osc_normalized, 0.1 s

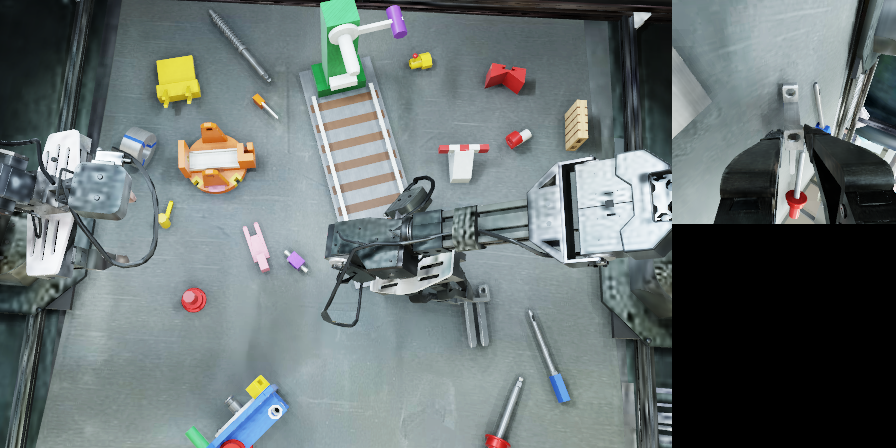R -48 -168 39, -12 -79 -60, 3 -61 79, 13. L -15 257 214, -1 -48 -88, 100 1 -1, 65. Camera -184 7 948, 25 1 -97, 5 -100 1

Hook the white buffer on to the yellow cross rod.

[-0.003, 0.001, -0.012, -0.019, -0.005, 0.003, 1.00, 0.000, 0.000, 0.000, 0.000, 0.000, 0.000, -1.00]
